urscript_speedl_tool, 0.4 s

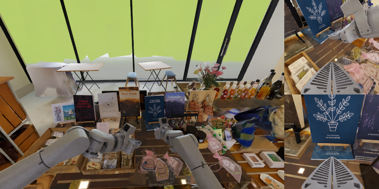R 110 651 612, -14 62 78, 98 0 17, 0. L -18 600 454, 47 71 53, 75 0 -66, 0. Base. Camera 674, 0 50 87, 100 0 0

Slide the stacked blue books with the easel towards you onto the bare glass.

speedl(in_tool([0.022, 0.005, 0.021, 0.00, 0.01, 0.00]), a=5) # right
rq_move(255) # right
speedl(in_tool([0.000, 0.000, 0.000, 0.00, 0.00, 0.00]), a=5) # left
rq_move(255) # left
set_base([0.000, 0.000, 0.000])
